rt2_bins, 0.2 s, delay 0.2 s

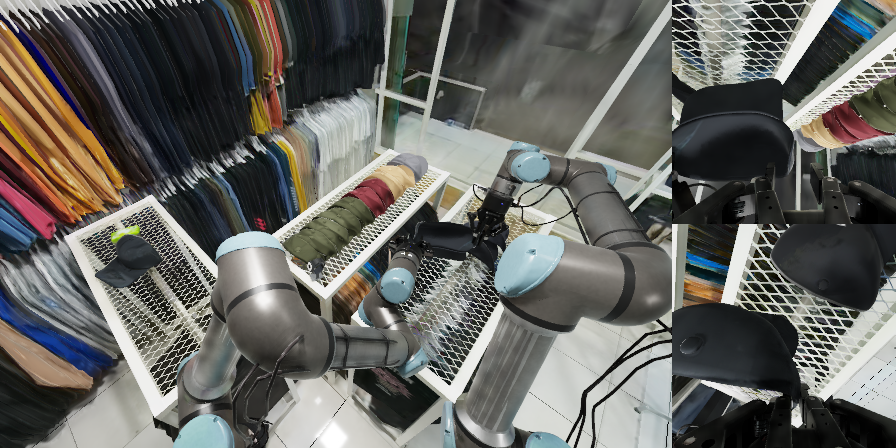R 576 -365 219, -40 26 -88, -24 -96 -18, 11. L 572 -157 230, 86 -33 -39, 33 94 -5, 40. Camera -61 62 955, 69 4 -72, 4 -100 -2

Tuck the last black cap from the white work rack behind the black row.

0 136 110 139 122 106 123 255 145 161 122 162 140 133 138
